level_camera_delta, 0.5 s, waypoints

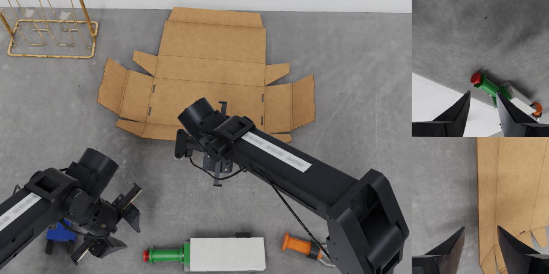R 43 782 384, 4 89 45, 10 -45 89, 42. L -137 770 173, 39 92 -11, 65 -19 73, 33. Camera 853, 1 89 45, 100 -1 0

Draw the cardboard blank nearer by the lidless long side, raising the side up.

R500503501500500500499 L500500499500501499501
